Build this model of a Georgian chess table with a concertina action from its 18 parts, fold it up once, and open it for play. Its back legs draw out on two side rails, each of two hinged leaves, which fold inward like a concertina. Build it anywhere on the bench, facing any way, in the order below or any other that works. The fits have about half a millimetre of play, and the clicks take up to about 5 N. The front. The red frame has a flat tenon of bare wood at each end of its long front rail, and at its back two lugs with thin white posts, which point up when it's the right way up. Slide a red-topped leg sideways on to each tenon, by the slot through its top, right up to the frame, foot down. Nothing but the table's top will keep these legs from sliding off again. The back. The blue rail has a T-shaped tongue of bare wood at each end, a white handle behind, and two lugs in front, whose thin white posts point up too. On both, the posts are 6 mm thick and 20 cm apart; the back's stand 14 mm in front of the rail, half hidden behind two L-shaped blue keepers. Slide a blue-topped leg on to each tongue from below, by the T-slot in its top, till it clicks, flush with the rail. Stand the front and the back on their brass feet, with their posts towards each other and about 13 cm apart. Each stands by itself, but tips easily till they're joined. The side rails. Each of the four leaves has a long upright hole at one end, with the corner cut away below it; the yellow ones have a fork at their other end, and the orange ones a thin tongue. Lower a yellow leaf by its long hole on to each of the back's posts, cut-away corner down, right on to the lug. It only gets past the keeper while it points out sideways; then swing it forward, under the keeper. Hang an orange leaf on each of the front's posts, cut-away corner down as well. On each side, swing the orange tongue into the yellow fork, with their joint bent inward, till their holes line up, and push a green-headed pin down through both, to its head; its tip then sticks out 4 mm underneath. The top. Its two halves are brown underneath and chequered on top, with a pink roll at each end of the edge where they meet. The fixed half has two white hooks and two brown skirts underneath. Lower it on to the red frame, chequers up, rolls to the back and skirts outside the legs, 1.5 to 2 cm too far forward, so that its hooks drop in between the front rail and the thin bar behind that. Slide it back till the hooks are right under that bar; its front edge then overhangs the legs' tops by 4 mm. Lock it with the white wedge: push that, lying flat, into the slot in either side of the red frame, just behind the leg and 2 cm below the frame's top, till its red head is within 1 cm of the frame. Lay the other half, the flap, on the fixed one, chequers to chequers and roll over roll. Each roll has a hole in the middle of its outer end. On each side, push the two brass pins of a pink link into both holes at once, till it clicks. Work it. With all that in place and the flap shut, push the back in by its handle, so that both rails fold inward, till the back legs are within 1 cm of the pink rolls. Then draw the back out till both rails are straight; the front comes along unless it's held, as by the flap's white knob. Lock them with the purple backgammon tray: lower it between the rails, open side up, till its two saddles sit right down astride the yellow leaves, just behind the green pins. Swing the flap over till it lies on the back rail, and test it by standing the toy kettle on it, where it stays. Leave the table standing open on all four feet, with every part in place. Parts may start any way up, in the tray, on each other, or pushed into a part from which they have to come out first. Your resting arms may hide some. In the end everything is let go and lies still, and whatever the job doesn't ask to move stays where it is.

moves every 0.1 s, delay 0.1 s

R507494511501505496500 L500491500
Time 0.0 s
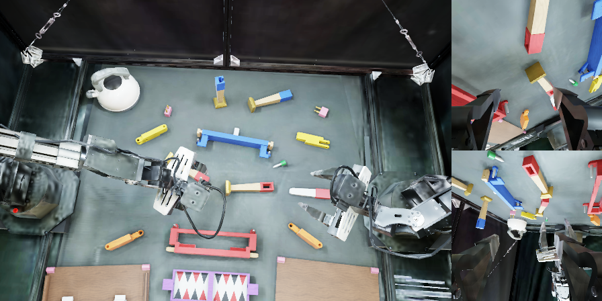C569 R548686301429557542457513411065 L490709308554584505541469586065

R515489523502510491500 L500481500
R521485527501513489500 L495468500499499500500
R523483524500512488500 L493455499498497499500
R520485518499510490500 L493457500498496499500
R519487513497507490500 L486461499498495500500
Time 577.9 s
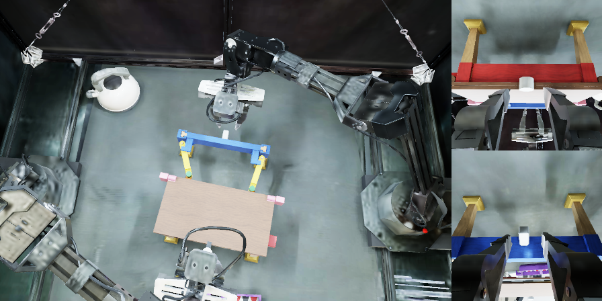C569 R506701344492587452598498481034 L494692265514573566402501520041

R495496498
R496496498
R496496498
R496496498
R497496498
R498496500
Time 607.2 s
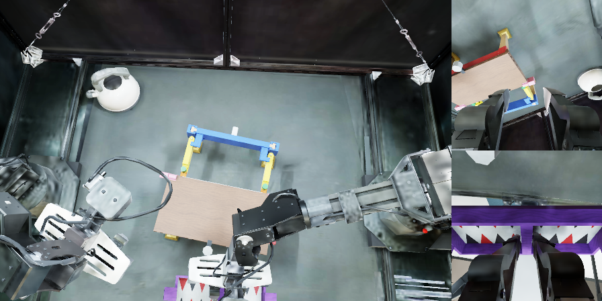C569 R502687246481583448598518494012 L453659275513592536417490556041

R499447543500503508490
R494470547501504503490
R490487545501504500490
R487497543501504499490
R488498530500503499490
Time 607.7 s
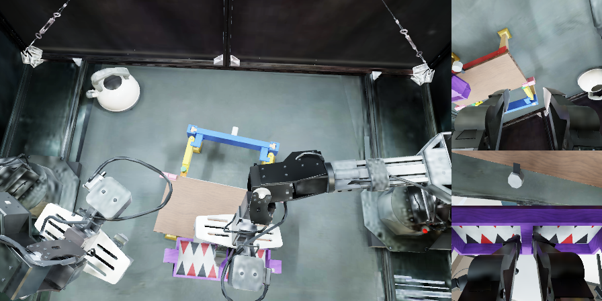C569 R503675263475584451597523491012 L453659275513592536417490556041

R489500530500503498490
R490501533500502497490
R490504541501503496490
R491501533500503498490
R492501532500503498490
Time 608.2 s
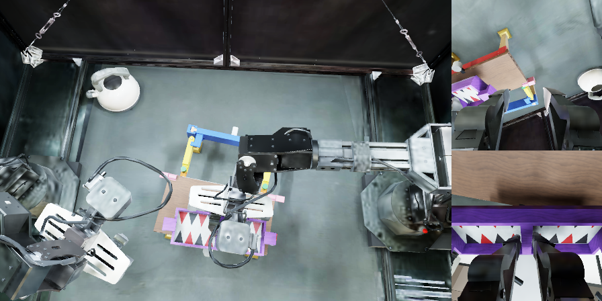C569 R501678277480586454598517488012 L453659275513592536417490556041

R494501535500503498490
R495503541500503497490
R494501534499503498490
R496500533499503498490
R498501534499502497490
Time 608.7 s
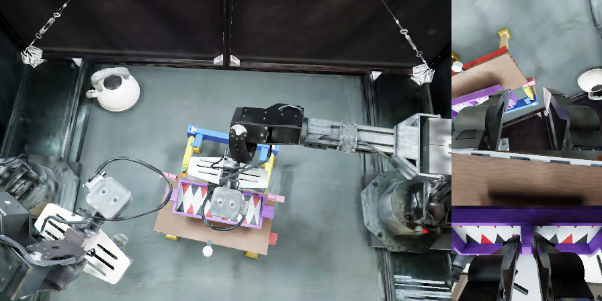C569 R501681291483588455598511484012 L453659275513592536417490556041

R500503542500503496490
R498500533499503498490
R500500532499503499490
R500500529499502499490
R501499531499502498490
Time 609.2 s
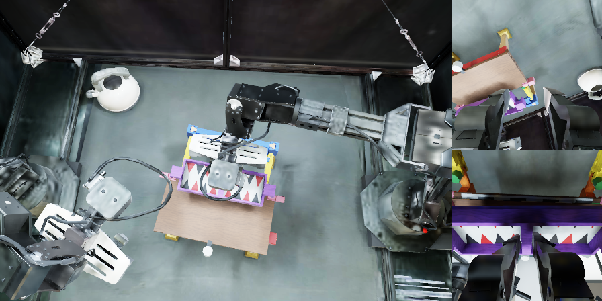C569 R503684303488589455598504481012 L453659275513592536417490556041

R501499529
R500499523499502500490
R499499518
R499499516499502500490
R499499514
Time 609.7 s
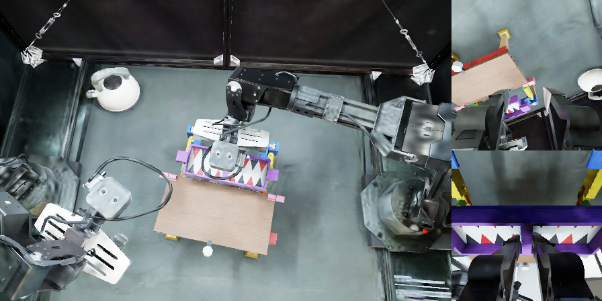C569 R505686312491589455598500479012 L453659275513592536417490556041

R497497511
R497498507
R496501505
R496503505
R497505504
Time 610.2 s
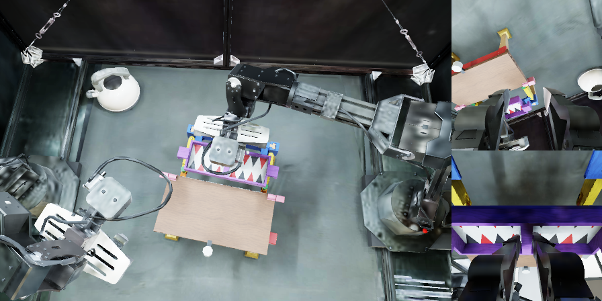C569 R505687314491589455598499479012 L453659275513592536417490556041

R498503504
R498501504
R498500503
R499499504
R499499504
R499499504
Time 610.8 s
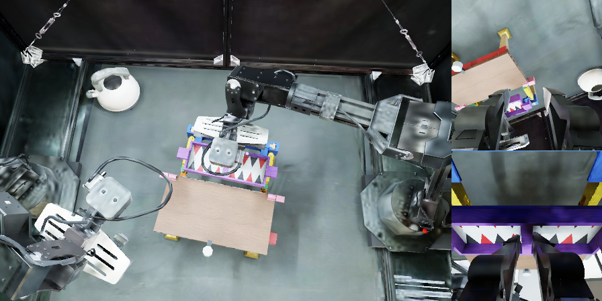C569 R505688314491589455598500479012 L453659275513592536417490556041

R498499503
R498498500
R499498500
R499498500
R499498501
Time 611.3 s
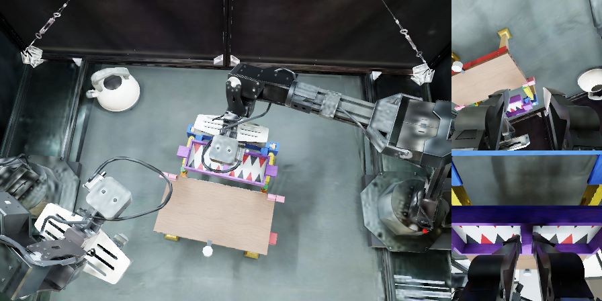C569 R505688315490588454598500478012 L453659275513592536417490556041

R499498501
hold
R499505500
R499509500
R500515500
R501519499
R502514498
R502514498
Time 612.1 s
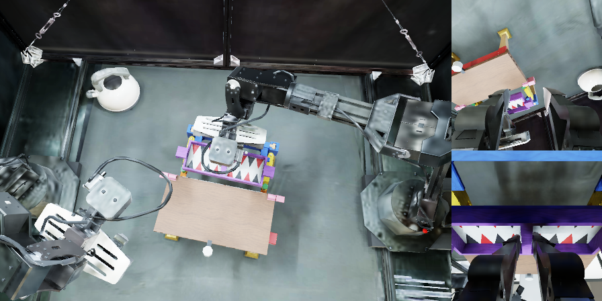C569 R504691316489588455598502478012 L453659275513592536417490556041

R503513498
R503515498
R503511497
R503511498
R503511498
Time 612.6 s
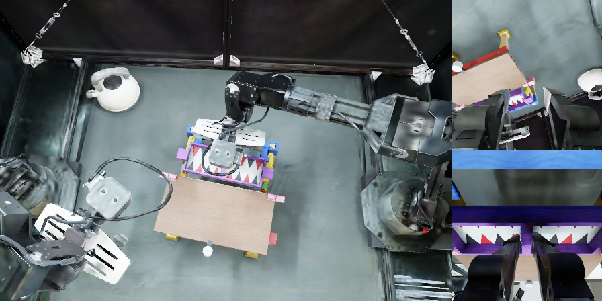C569 R504695316488588455598502478012 L453659275513592536417490556041

R502513497
R502512498
R503510498
R503507498
R503505497
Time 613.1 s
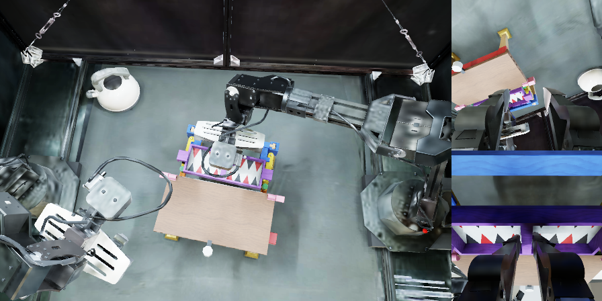C569 R504697316488588455598502478012 L453659275513592536417490556041

R503505497
R503505498
R503506498
R502504498
R502502499
hold
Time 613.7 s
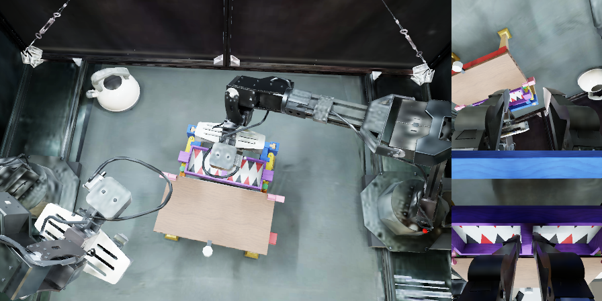C569 R504699315489588454598501478012 L453659275513592536417490556041

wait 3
R500501500
R499502500
R499504500
R499506500
R500507499
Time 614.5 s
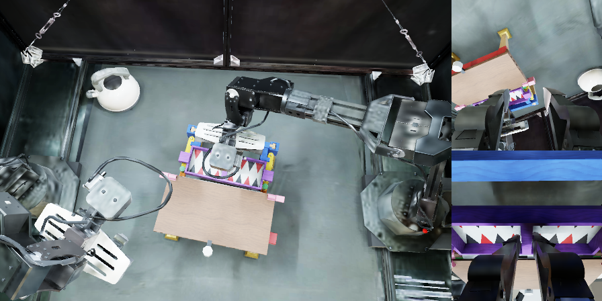C569 R504700316489588454597500478012 L453659275513592536417490556041

R500508499
R500508499
R500509499
R500508499
R500508499
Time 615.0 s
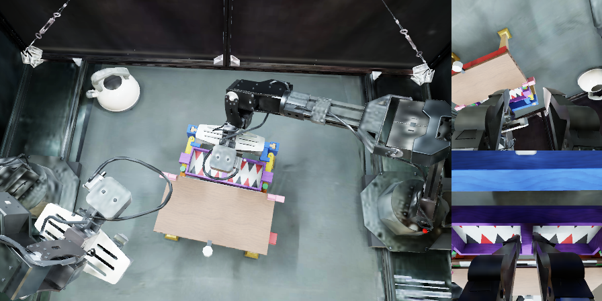C569 R504703316489589455597500478012 L453659275513592536417490556041

R500506498
R499504499
R500504499
R500503499
R500504499
R500504499
R500503499
R500503499
R500503499
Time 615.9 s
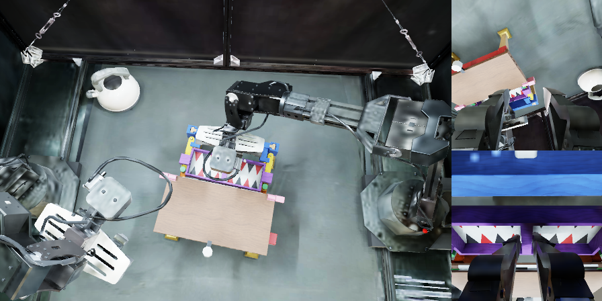C569 R504703315489588454598501478012 L453659275513592536417490556041

R500503499
R500503499
R500503499
R500502499
R500503499
R500503499
R500501500 L498507498506504502487
R500499500 L496514496512509504487
R499499500500500500514 L495520495517513505491
R499500500500500501510 L494521496519514505500
R500492504500500501508 L494520496520514504500
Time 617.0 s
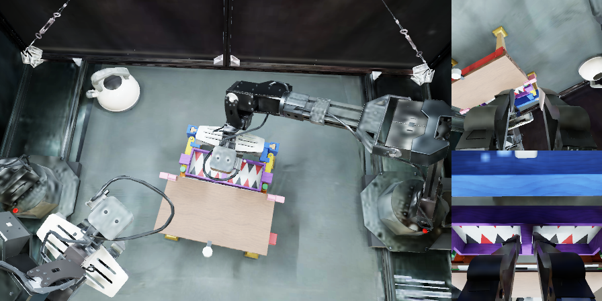C569 R504704315489588454598501478017 L453663274516587546424481562029

R501482508 L495518497520514504500
R503469512501501501500 L498515498519513503500
R503456518502502504500 L501513500518512502500
R502457517502502505500 L501511501515509502500
R504455514503502507500 L504509502513508501500
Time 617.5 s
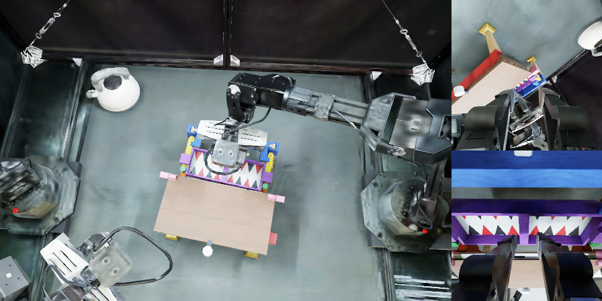C569 R506697317489588454598501479022 L452669271524573564438461568028

R505452509504502508500 L506509503513509501500
R506447507505502510500 L508509503514509501500
R509447506506503510500 L511509504514509501500
R512449506506503510500 L514509505514509501500
R514451504505503510500 L515509505514509501500
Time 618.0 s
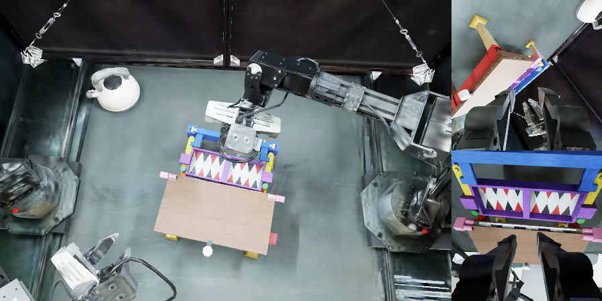C569 R508680320479589459597513479022 L456673272533561572447448567028

R511467504503503506500 L510506504510506500500
R512469502503503506500 L510505504510506500500
R515466501503503507500 L513506505512507501500
R518458501504503509500 L516508505513509502500
R520457499505503509500 L517508505514509502500
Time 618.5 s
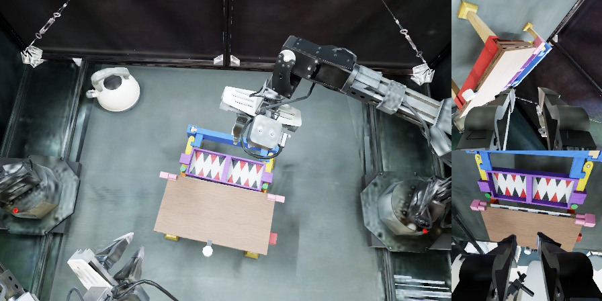C569 R513665319468588465594525478022 L462675272541549577455438564028

R521458498505503509500 L517508505514509502500
R522459498505503509500 L517507505514509502500
R523461498504504509500 L516507504514509502500
R524463497504504509500 L516507503514509502500
R525464496504504509500 L515508503514508503500
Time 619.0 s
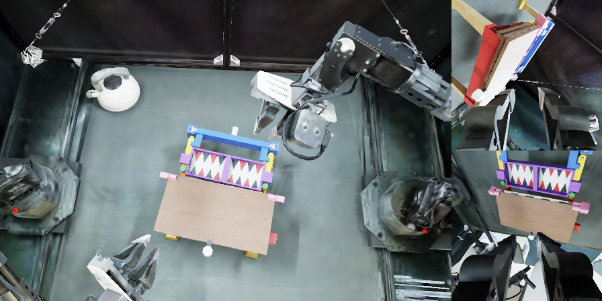C569 R522648317455585473589540479022 L469679272552535578465425556028

R516476497503503506500 L510505504509505502500
R517478497503503506500 L509505504509505502500
R520476495503503506500 L512506504510506502500
R525471494504503508500 L514507503512508503500
R527470493504504509500 L517510502515510504500
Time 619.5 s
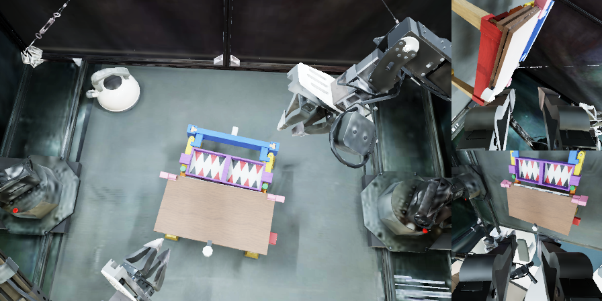C569 R531636314445581479583552480022 L475681271560524576474416547028

R528472492504504508500 L518512500517511505500
R519483496502503505500 L512508501512508504500
R508494500 L512509500513508504500
R501501503 L514511499515510505500
R499502503 L516515497518512506500
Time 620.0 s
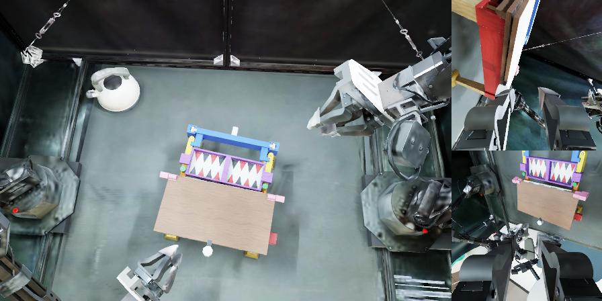C569 R539627311437576485577561482022 L482686268570513570485406532028

R499502503 L515515497517511506500
R499502503 L510511500512508505500
R499503503 L508509500510506504500
R498502502 L507509501509505503500
R499501501 L506509501509505503500
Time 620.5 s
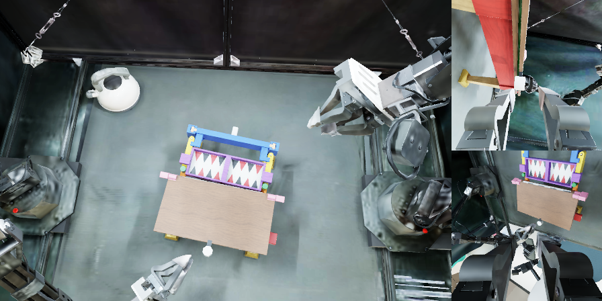C569 R539627311437576485577560481022 L487692265579505561496401514028

L504507501507504503500
L503505503505503503500
L504504506504502502500
L505503508503501501500
L506502509503501501500
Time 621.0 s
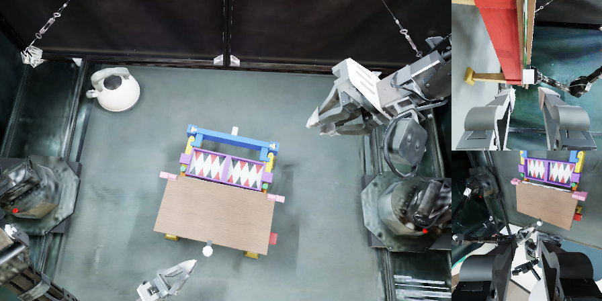C569 R539627311437576485578560480022 L489695263583503555500400506028

L504502509503500501500
L502500508
L500500507
L499500506
L499499506
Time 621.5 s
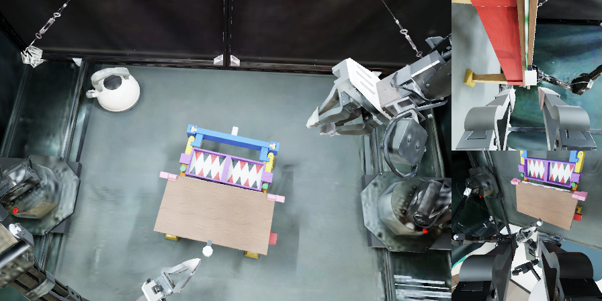C569 R539627311437576485578560480022 L491695264584502554501400503028

L499499506
L499499506
L499498503
L499498502
L499497501
L500498500
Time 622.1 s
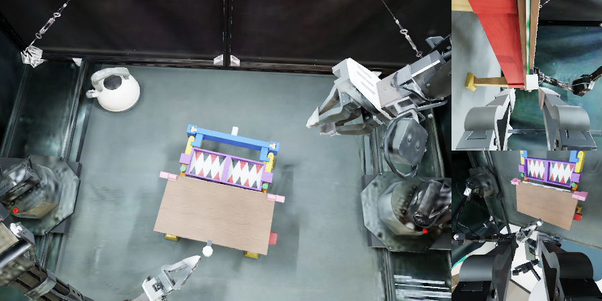C569 R539627311437576485578560480022 L491696265583502555501400502028

L500498500
hold
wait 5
L504500502
L508500505
L510500507
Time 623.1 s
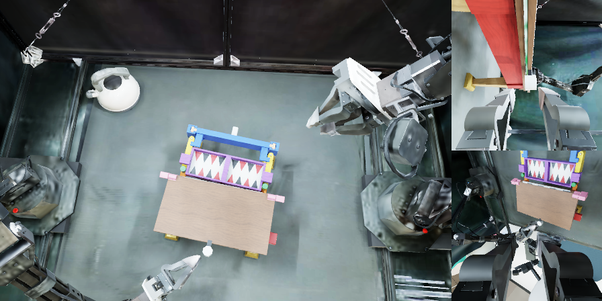C569 R539627311437576485577560480022 L491695266583502555501400502028

L510500507
L509501504
L509500503
L508501503
L509501503
